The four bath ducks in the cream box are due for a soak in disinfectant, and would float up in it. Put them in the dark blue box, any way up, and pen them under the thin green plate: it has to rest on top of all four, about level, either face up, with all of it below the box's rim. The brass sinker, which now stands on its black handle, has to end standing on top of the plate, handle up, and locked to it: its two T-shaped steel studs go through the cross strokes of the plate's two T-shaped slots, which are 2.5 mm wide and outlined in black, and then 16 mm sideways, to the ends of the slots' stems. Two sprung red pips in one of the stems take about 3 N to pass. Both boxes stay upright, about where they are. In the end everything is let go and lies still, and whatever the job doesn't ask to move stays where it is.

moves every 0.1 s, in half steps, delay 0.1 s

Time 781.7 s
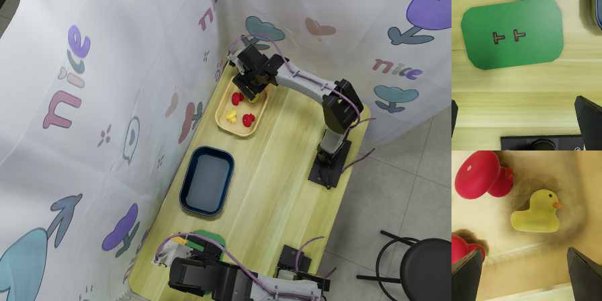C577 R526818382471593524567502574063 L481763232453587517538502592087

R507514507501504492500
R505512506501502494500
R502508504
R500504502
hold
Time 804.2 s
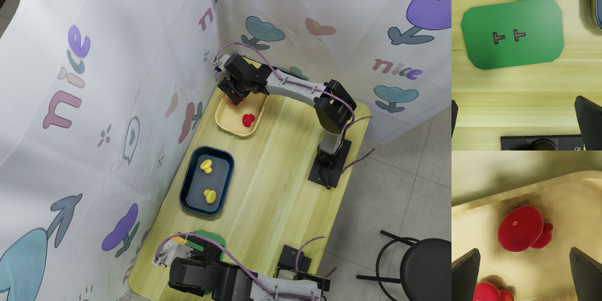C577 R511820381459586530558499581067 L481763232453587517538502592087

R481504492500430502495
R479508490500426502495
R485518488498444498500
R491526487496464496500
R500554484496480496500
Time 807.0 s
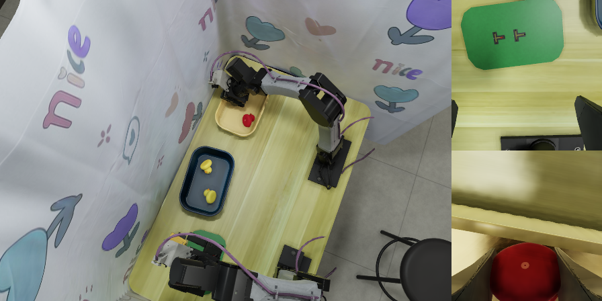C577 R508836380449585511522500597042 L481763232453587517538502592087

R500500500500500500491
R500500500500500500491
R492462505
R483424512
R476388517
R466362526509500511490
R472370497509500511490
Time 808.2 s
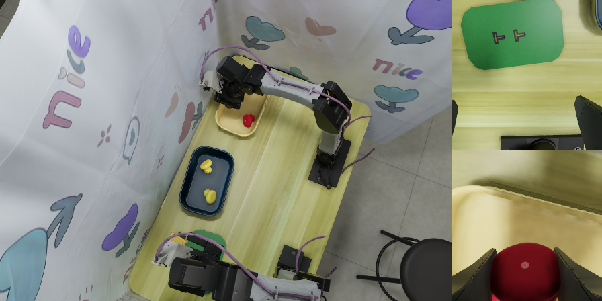C577 R502815366451587506515502599042 L481763232453587517538502592087

R446480367504506504490
R444478371505506506490
R443478373503508506490
R437478376503508508490
R429478377503508508490
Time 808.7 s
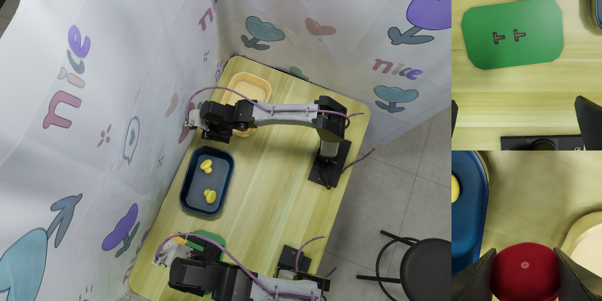C577 R491814334451587502506501600042 L481763232453587517538502592087

R429480375503506506490
R428480373503506506490
R428480371503508508490
R428480371503510508490
R428480369503512508490
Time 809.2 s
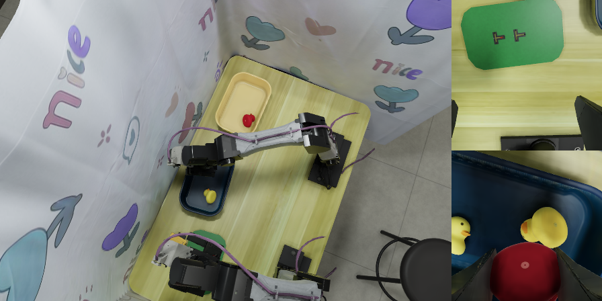C577 R477814302451587499500500600042 L481763232453587517538502592087

R446504405503514508490
R466526439503514510490
R484552478503514508490
R492568499503512506490
R505590510504510500490
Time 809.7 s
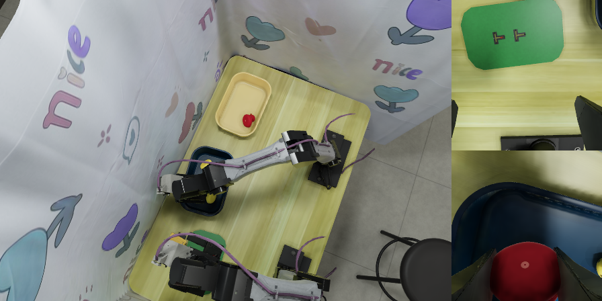C577 R470820287448585499500501600042 L481763232453587517538502592087

R505598510506510497490
R497578506506508497490
R490558503506508499490
R488526503504508502490
R492510505502508504490
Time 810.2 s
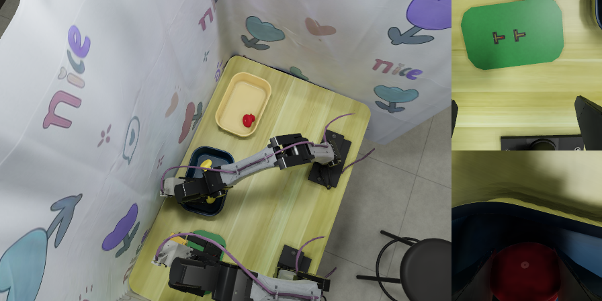C577 R470836287450586501502500600042 L481763232453587517538502592087

R494500505502508504490
R494500505502506504490
R496500504504506502490
R496500504504506502490
R496500504502506502490
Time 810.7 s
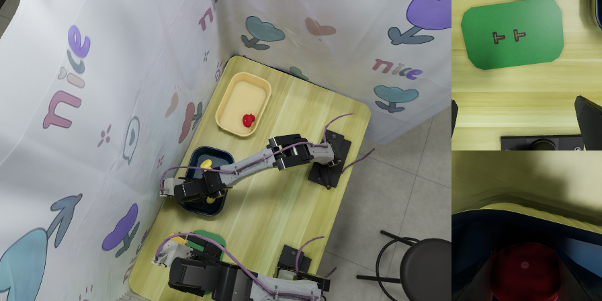C577 R470836288449586502503500600042 L481763232453587517538502592087

R496500502
hold
hold
hold
hold
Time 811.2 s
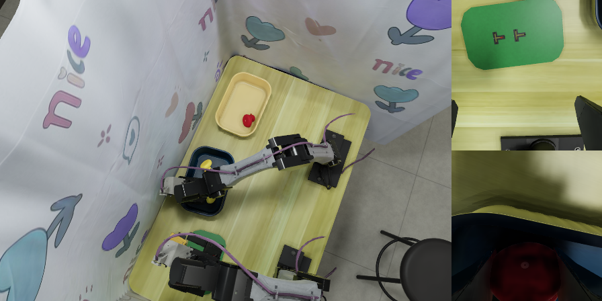C577 R470837288449586504505499600042 L481763232453587517538502592087

hold
R498498500500500502522
R498496500500500502522
R498498500500500502515
hold
hold
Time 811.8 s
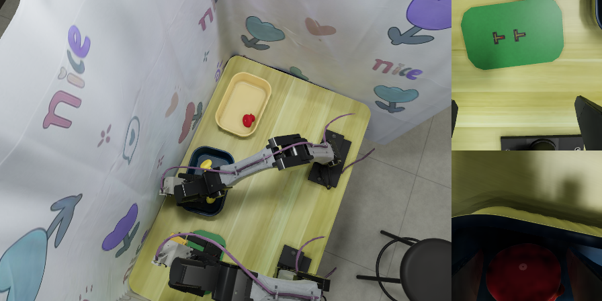C577 R469837288448586504505499600062 L481763232453587517538502592087

hold
R492464497
R483428494
R477392492
R475378493497500508500
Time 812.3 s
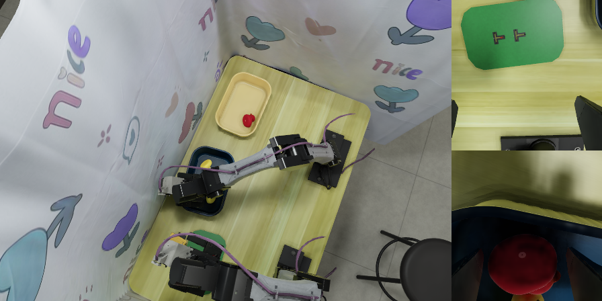C577 R468829288450587504505498600062 L481763232453587517538502592087

R499392510498502504500
R512400523498502502500
R548422557496506498500
R572426589494512501500
R589436619492516497500
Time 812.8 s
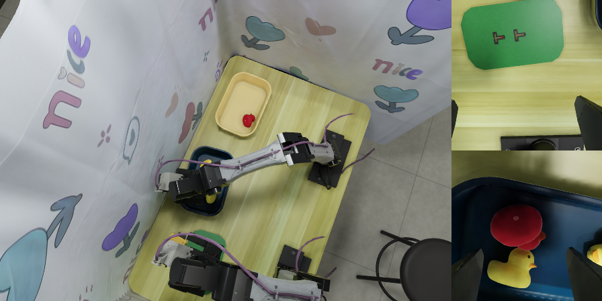C577 R475818295456589507508496600062 L481763232453587517538502592087

R591454623491516495500
R593474617491512489500
R596484613491510487500
R598482610491508487500
R598480608491508487500
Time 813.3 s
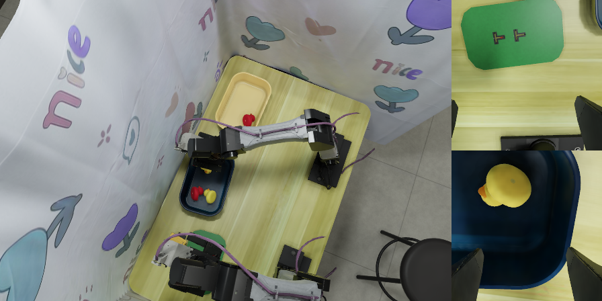C577 R493814322465593512525497597062 L481763232453587517538502592087

R598478607491506489500
R598482607491506489500
R597492605491504489500
R595500601491504489500
R588530591491504489500
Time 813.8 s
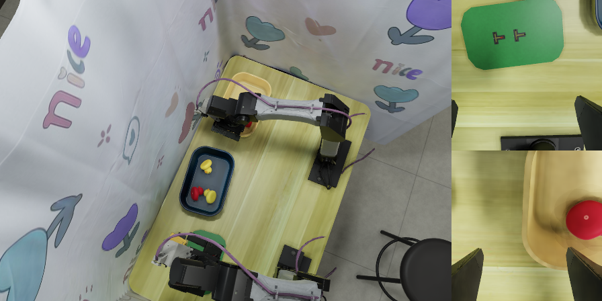C577 R513814348478597512537497593062 L481763232453587517538502592087

R581552584491504489500
R553538547491498495500
R528516515494494499500
R507502493494490501500
R503500492494492503500
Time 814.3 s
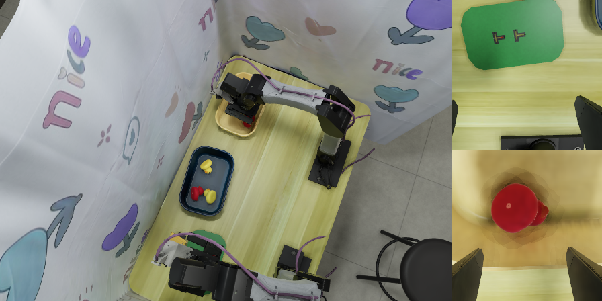C577 R523820359484598512542496591062 L481763232453587517538502592087

R503500492494494503500
R503500490492494503500
R503500492494496503500
R504498496
R504496500
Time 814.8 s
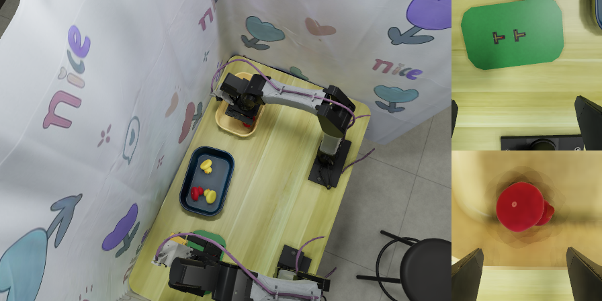C577 R523821358483598508539499592062 L481763232453587517538502592087

R502494502
R500494502
R500494500
R500494500
hold
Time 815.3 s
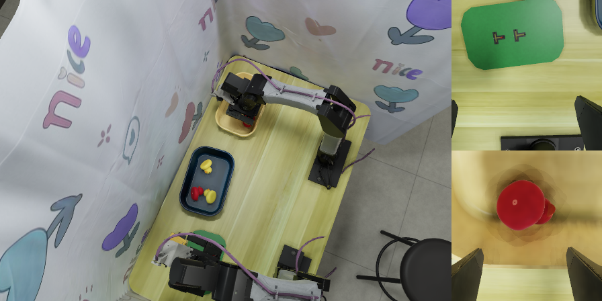C577 R523820358483598508539500592062 L481763232453587517538502592087

hold
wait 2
R508528497
R514556495
R515576492
R512580495
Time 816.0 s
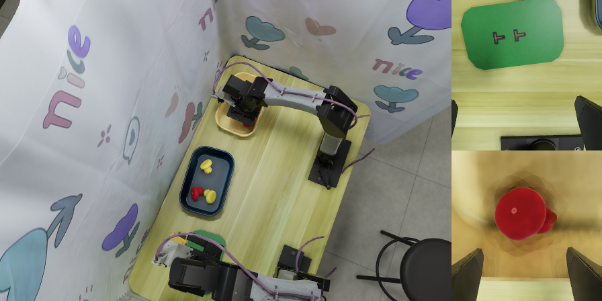C577 R524827357481598509539499592062 L481763232453587517538502592087

R500566500
R496560502497500492500
R498544502497500490500
R502532500497500492500
R502520500497500494500
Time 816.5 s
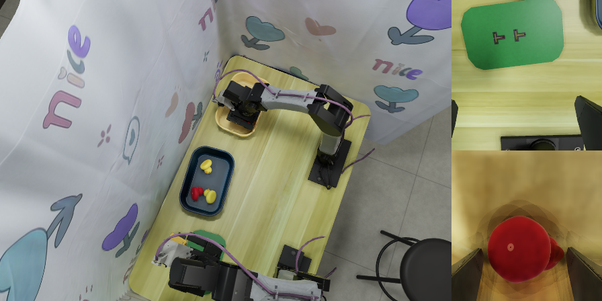C577 R523834358480598509539499592062 L481763232453587517538502592087

R502518500
R504518500497500494500
R504518500497500494500
R502514500
R500508500
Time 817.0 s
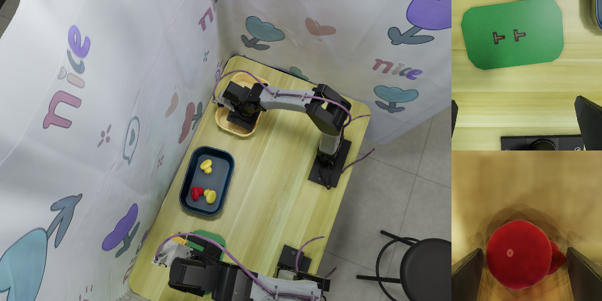C577 R524837357482598508539500592062 L481763232453587517538502592087

hold
hold
hold
hold
R498500502502500500471
R498498502502500500471
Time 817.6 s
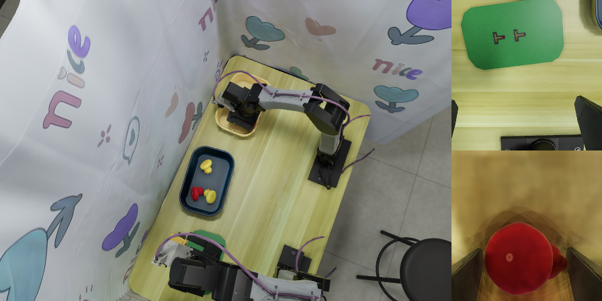C577 R524837357483598508539500592051 L481763232453587517538502592087

R498498502502500500483
R498498500500500500485
R498498500500500502485
R498498500500500502485
R481462508
R465426516
R454398521
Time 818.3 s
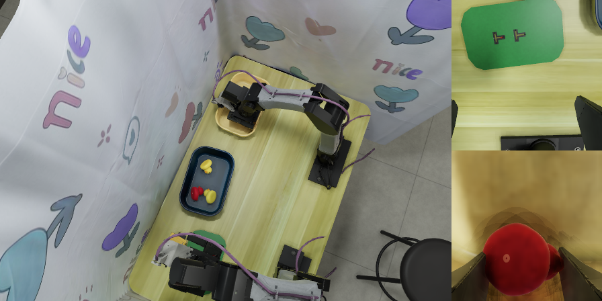C577 R523834358485599507539500592049 L481763232453587517538502592087

R456394519503500506490
R467408495502496502490
R469422475502494502490
R470452425500486502490
R468476381500478502490
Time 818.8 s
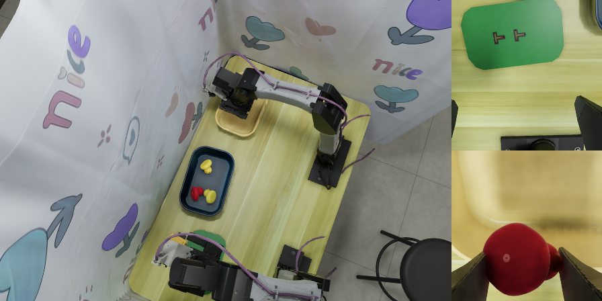C577 R516815358483598507537500593049 L481763232453587517538502592087

R465488355500474500490
R464488351500474500490
R457488358500476500490
R442486365502478502490
R430492371502482502490
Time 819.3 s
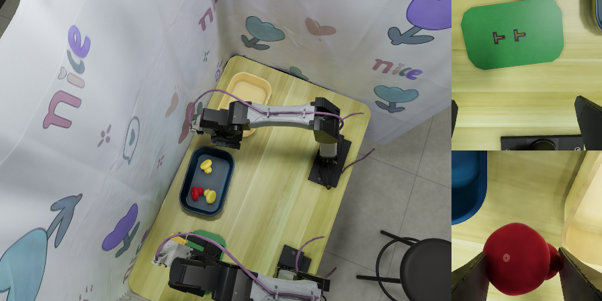C577 R505812326481598501512501599049 L481763232453587517538502592087

R430500372502486500490
R454524406
R476544440
R497566474502506500490
R511588493504506496490
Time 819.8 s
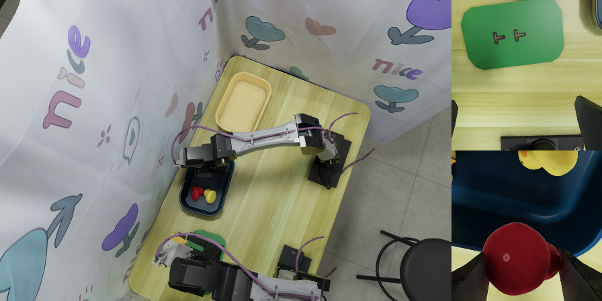C577 R493817308477597499503502600049 L481763232453587517538502592087

R522602500505506489490
R522604500505504489490
R514584499503504492490
R508564499503504492490
R506536497504502496490
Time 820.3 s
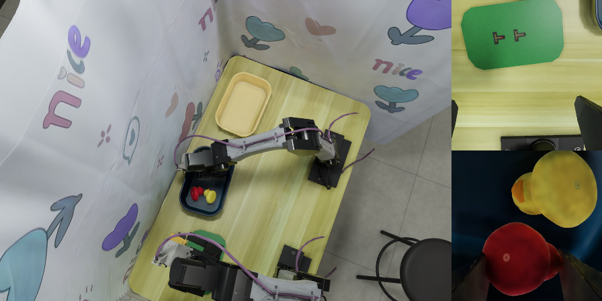C577 R494834308480598500504501600049 L481763232453587517538502592087

R508520499
R510512499
R512510499
R512510499
R512510499
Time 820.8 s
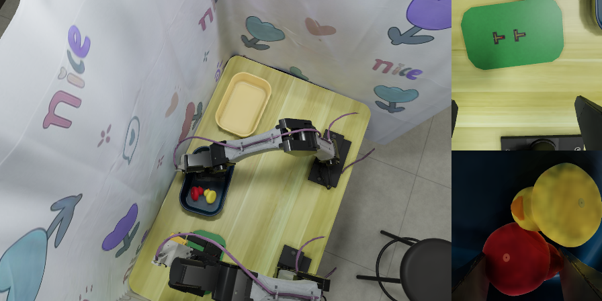C577 R493836308480598500505501600049 L481763232453587517538502592087

R510508497
R506506497
R504502496
hold
hold
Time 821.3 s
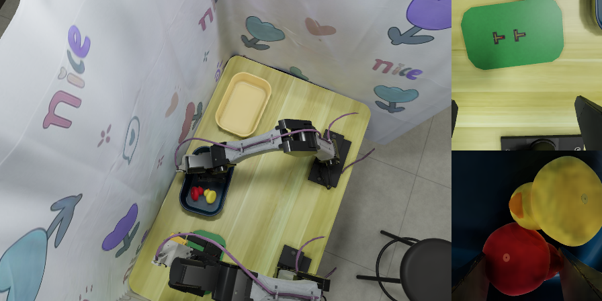C577 R495837308481598502505499600049 L481763232453587517538502592087

hold
hold
R500500500500500498516
R500500500500500498516
R500500500500500500513
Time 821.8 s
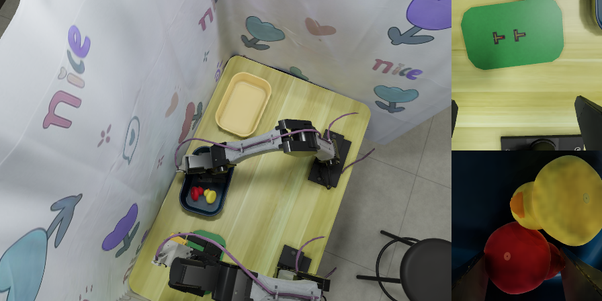C577 R495837308481598502505499600063 L481763232453587517538502592087

hold
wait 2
R490460499
R480422498
R467390495499500506500
R463378496497500510500
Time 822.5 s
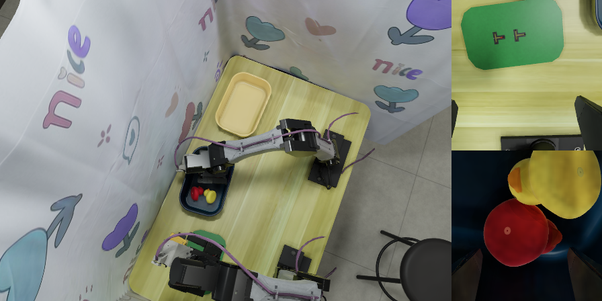C577 R496831308486599503505498600064 L481763232453587517538502592087

R473390489497496512500
R472398479495492515500
R464426445490472523505
R455450414485454532505
R444472387482436536508
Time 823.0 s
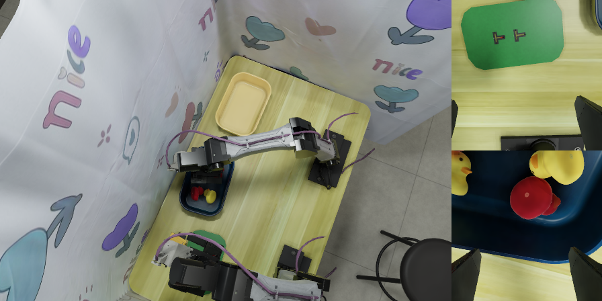C577 R490813303478598500500500600067 L481763232453587517538502592087

R439476374478426537506
R436480370478422537508
R432484366478420537505
R430490365480418536507
R431490362480418538505
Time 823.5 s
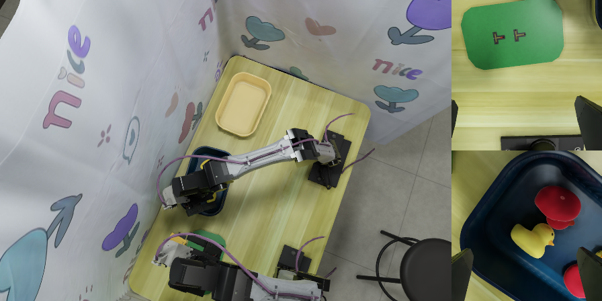C577 R475811278459588475458506590079 L481763232453587517538502592087

R432492364478416538507
R434494366476416539505
R436516370469416535500
R443534373465414532500
R469526411472436521500
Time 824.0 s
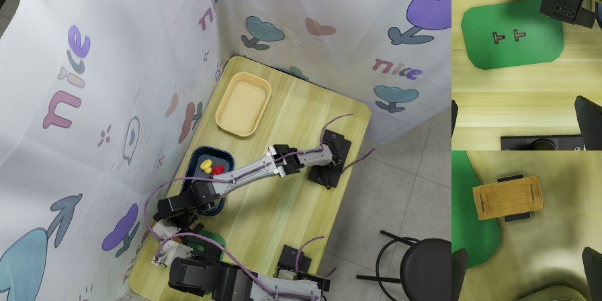C577 R460815253460572444420503560086 L481763232453587517538502592087

R492504446481458514500
R503472470485474512500
R496454476487482513500
R496462482489486511500
R499470486491490509500
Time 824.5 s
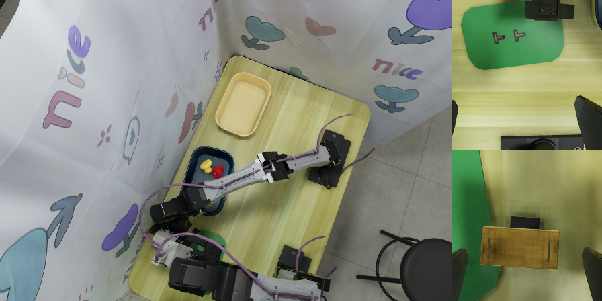C577 R457819245469565431410503543086 L481763232453587517538502592087

R501486492494492505500
R502490496
R502494500
R500494500
R498494502
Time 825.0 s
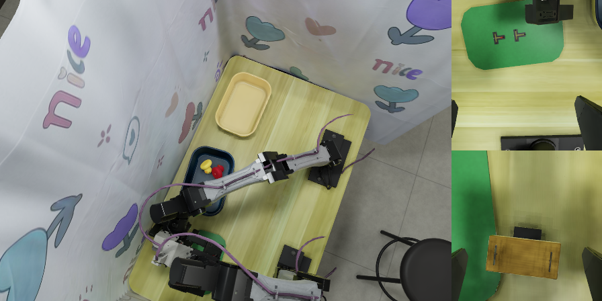C577 R458818244470563428408502540086 L481763232453587517538502592087

R498496502
R498494502
R498496502
R498496502
R498496502
R498496502
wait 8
R502506504500514500500
R507516505500528502500
R515532510501528494500
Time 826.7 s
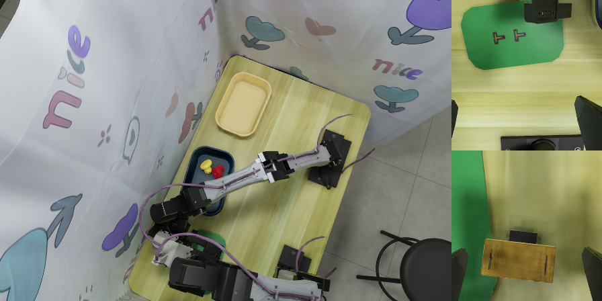C577 R456819244465561429410499543086 L481763232453587517538502592087

R519536508503520490500
R510540501503512492500
R502542500503508494500
R502530498502506496500
R506530497501506494500
